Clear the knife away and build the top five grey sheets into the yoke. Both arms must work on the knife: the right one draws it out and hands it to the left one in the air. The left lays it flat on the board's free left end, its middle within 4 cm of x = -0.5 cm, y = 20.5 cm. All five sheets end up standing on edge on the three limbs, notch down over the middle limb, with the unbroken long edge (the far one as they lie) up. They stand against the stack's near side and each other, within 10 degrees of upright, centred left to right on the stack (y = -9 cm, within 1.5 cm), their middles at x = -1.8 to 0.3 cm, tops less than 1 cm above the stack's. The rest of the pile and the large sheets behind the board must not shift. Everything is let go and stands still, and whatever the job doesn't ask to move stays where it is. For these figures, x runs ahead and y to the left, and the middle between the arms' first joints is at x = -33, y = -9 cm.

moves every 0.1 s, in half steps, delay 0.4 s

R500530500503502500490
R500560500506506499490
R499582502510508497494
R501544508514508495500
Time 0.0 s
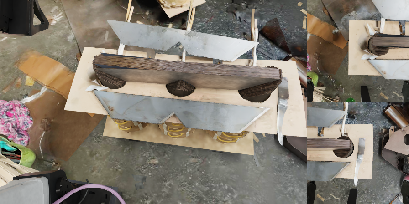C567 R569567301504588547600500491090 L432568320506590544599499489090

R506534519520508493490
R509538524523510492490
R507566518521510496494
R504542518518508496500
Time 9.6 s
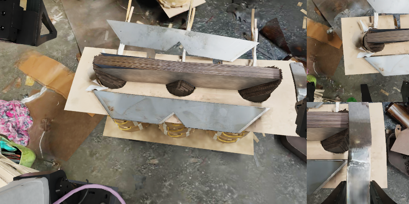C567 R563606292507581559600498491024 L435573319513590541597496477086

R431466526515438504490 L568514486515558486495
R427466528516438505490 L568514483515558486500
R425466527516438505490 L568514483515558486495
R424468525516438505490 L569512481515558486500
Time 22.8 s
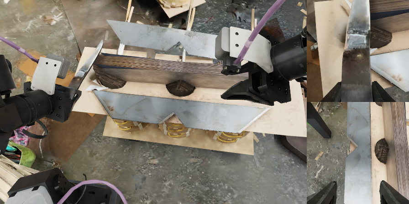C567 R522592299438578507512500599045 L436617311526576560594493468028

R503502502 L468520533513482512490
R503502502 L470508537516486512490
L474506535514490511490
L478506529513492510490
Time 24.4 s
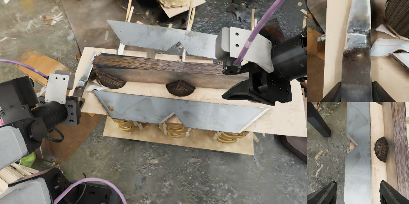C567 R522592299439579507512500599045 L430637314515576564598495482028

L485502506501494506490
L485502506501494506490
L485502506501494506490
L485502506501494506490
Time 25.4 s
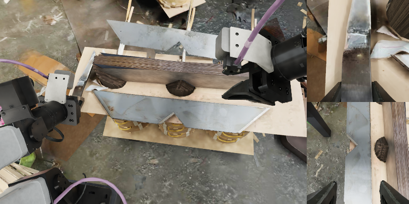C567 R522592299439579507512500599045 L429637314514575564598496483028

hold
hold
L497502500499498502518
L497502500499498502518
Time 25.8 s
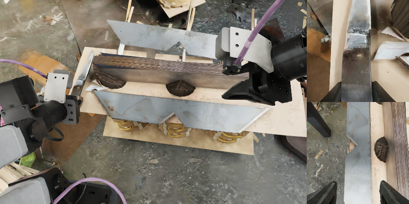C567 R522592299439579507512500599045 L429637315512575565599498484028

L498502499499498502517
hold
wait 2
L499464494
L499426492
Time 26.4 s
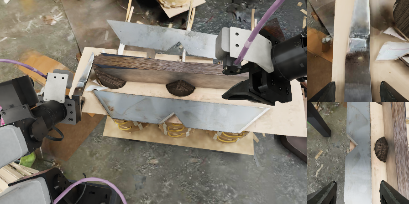C567 R522592299439579507512500599045 L428637315511575565599498485045

L503396490
L508390489
L523432472484510501507
L535468464475520504507
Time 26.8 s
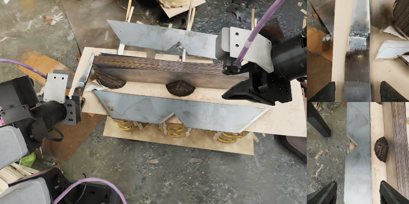C567 R522592299439579507512500599045 L428637314511576564599498485045

L542492464471532508507
L543492469474540515500
L547492477477544520505
L549492481480546523500
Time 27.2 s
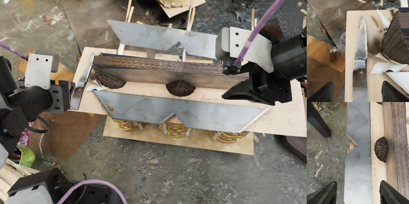C567 R522592299439579507512500599045 L429617316511572569599502483050

L550494483483548522506
L545494483483546522500
L545492486483546522505
L545490486485546524500
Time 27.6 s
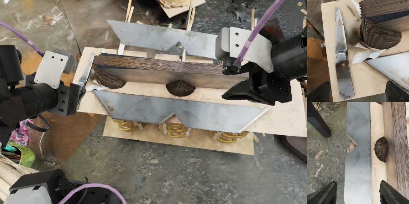C567 R522592299439579507512500599045 L436616313517579558595503467056

L545490486485546524505
L544492485485546524500
L544492485483546522506
L544492485483546522500
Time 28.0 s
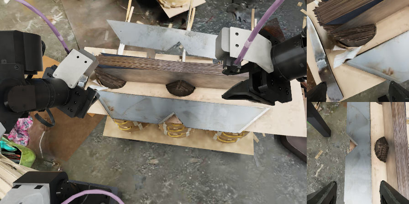C567 R522592299439579507512500599045 L446616312522587545581509442063

L544492485484546521506
L542492484484546521500
L540492483483546522505
L543490482483548522500
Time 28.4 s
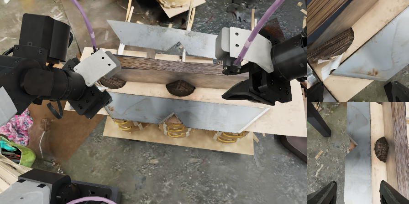C567 R522592299439579507512500599045 L454616311523591534566511426069

L542490481483548522505
L540492480483548522500
L537492480482546524506
L537494480482548524500
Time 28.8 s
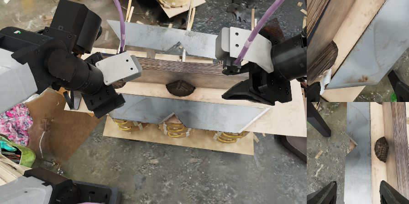C567 R522592299439579507512500599045 L464615310520596521543511410076

L536496479482548524505
L531498478479548524500
L527506478479544524505
L523512480480542523500
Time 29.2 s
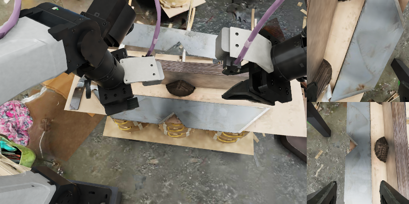C567 R522592299439579507512500599045 L473615309514598511520508402083

L517530478485530516500
L513540480489518512500
L510540483492510507500
L505542486494506505500
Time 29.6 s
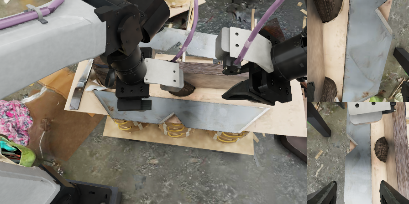C567 R522592299439579507512500599045 L482616309506600502497503400089

L501538488494504505500
L500534490495502504500
L500528490495502504500
L498526489495502504500
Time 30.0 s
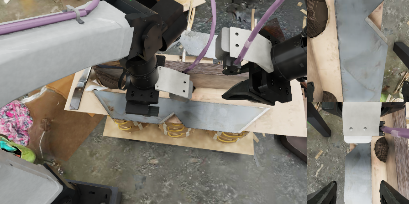C567 R522592299439579507512500599045 L485622307502600499487499401089

L498524489494500505500
L497524488494500505500
L497526488494500505500
L494520488494500505500
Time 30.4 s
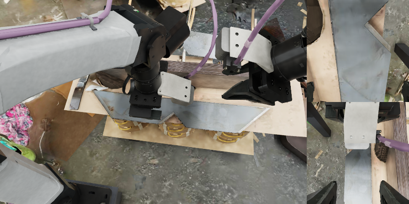C567 R522592299439579507512500599045 L487626307502600499486499401089

L492514487494500505500
L492510487494500505500
L491508486494500505500
L489508484494500505500
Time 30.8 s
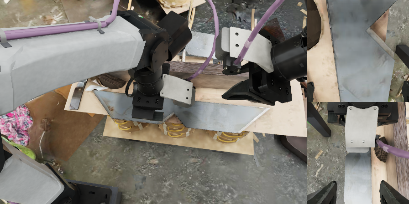C567 R522592299439579507512500599045 L488629307502600499486499401089

L489508484492500507500
L489506484492500507500
L490504487492500507500
L488506486491500506500
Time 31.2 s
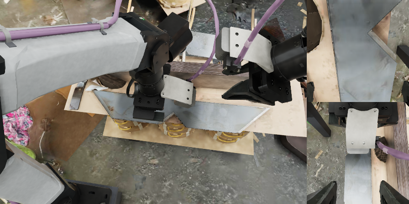C567 R522592299439579507512500599045 L488629307502600500486500401089

L490504487492500504500
L490504487492500504500
L491504486492500504500
L491504486492500504500
L490504487492500504500
L488516486492500504500
L488524486491500506500
L486530485491500506500
L488526486492500504500
L487522488494500505500
L488522489494500505500
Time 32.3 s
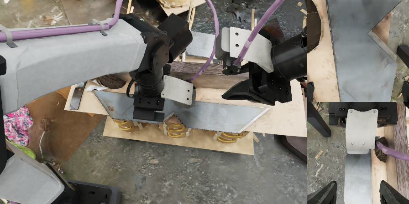C567 R522592299439579507512500599045 L488630307502600500486500401089

L490524490494500505500
L487526488492500504500
L487524488492500504500
L487516488494500505500
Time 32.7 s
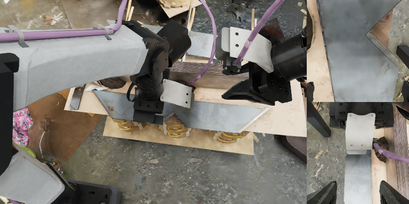C567 R522592299439579507512500599045 L487633307501600499486499401089

L490512490494500505500
L488512489492500504500
L487512488492500504500
L487512488492500504500
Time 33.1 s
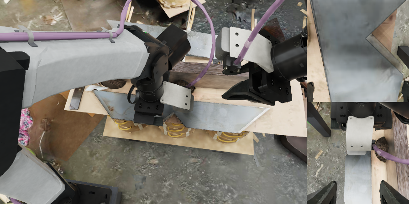C567 R522592299439579507512500599045 L487636307501600499486500401089

L488512486492502504500
L488512486492502504500
L488512486492502504500
L488512486492500504500
L488512486492500504500
L488510486492500504500
L488510486492500504500
L488510486492500504500
L485518484492500504500
L484524481492500504500
L481528478492500504500
L480530477492502507500
L481530478492502507500
L481530478491502508500
L485522484491502508500
L490516487491500508500
L490516487491500508500
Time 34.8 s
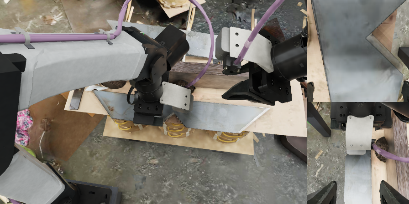C567 R522592299439579507512500599045 L487636307503600500486501401089

L490516487491500508500
L490516490492502507500
L490516490492502507500
L490516490492500507500
L490516490492500507500
L490516490492500507500
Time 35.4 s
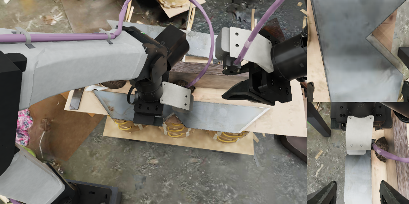C567 R522592299439579507512500599045 L487636307503600500486500401089

L490516490492502507500
L490516490492502507500
L491516488492502507500
L491516488492502507500
L491516488492502507500
L490516490492500507500
L490516490492500507500
L490516490492500507500
L488522486492502507500
L485526484492502507500
L483530482492502507500
L480530480492500507500
L482530481492502507500
L485524484491502508500
L490516487491502508500
L490516487491502508500
L490516487491502508500
L490516490492500507500
L490516490492500507500
L490516490492500507500
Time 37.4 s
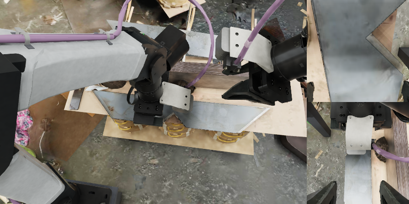C567 R522592299439579507512500599045 L487636307503600500486501401089

L490516490492502507500
L491516488492502507500
L491516488492502507500
L491516488492500507500
L490516490492500507500
L490516490492500507500
L490516490492502507500
L490516490492502507500
L490516490492502507500
L490516490492500507500
L488524486492502507500
L486532485492502507500
L484538481492502507500
L481538478492502507500
L481538478492502507500
L480538480491500508500
L488522486491500508500
L498498496494500505500
L500498497494502505500
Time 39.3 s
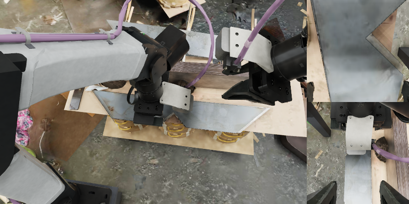C567 R522592299439579507512500599045 L487636306503600500486501401089

L498500496494502505500
L498500496495500504500
L496500495495500504500
L496500495495500504500
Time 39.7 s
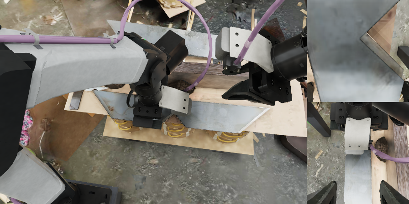C567 R522592299439579507512500599045 L486639306501600499486499401089

L496500495495500504500
L496500495495500504500
L496500495495500504500
L496500495495502504500
L496500495495502504500
L496500495495500504500
L496500495
L496500495
